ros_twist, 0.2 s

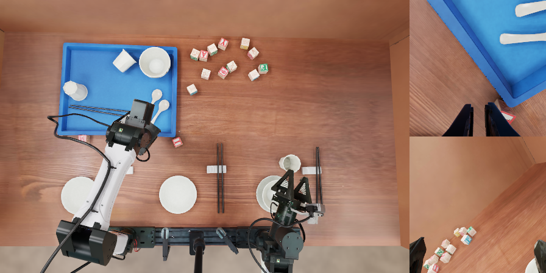R 234 -309 201, 94 -33 1, -25 -73 -63, 91. L 360 169 106, 8 1 -100, 80 -59 6, 11. Camera 296 -4 940, 8 -3 -100, 2 -100 3

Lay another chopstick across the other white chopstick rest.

right_twist: {linear: {x: 0.000, y: 0.000, z: 0.000}, angular: {x: 0.00, y: 0.00, z: 0.00}}
right_gripper: {position: 0.091}
left_twist: {linear: {x: 0.051, y: 0.096, z: -0.001}, angular: {x: -0.02, y: -0.03, z: 0.31}}
left_gripper: {position: 0.010}
